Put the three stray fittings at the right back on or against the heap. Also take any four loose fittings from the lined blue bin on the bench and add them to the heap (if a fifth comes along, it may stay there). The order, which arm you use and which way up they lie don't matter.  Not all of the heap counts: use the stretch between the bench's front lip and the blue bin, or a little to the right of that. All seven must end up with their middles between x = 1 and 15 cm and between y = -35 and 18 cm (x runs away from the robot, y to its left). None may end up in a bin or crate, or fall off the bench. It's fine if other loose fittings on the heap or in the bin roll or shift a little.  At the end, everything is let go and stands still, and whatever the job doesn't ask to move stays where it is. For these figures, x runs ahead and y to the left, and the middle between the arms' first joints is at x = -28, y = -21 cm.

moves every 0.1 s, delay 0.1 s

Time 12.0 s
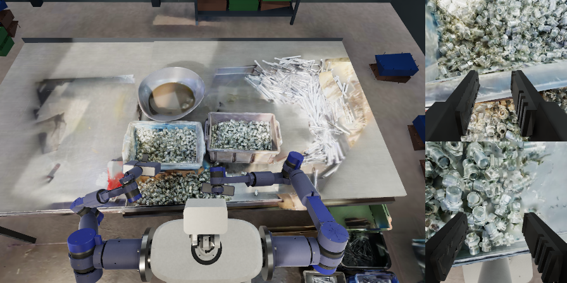C558 R511809373505593536599500486041e588762371 L419785405507577564600500490024e349784345

R568508496497501500500 L507505560505498506500e517496515
R567508496 L507511559505498506500
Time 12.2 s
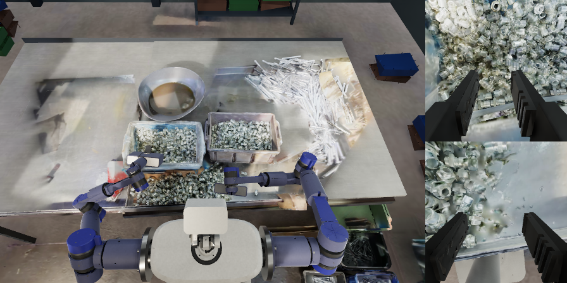C558 R525811371505594534599500485041e603762370 L421786419502574567600504492024e352783348

R566508495498500500500 L507514558505498506500
R561511498e568503474 L505517554504498504500
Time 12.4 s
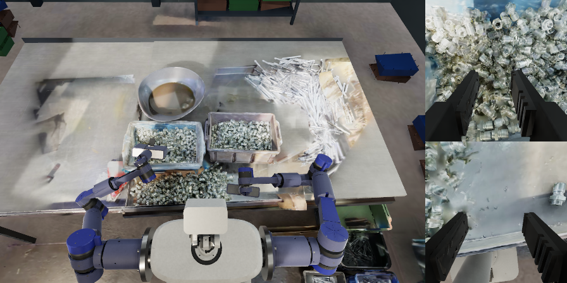C558 R539812370505594532599500486041e618762367 L422789431498572570599509493024e354782351

R555512499498501500500e562503469 L505519549503499503500
R534516501 L503516532e511503502
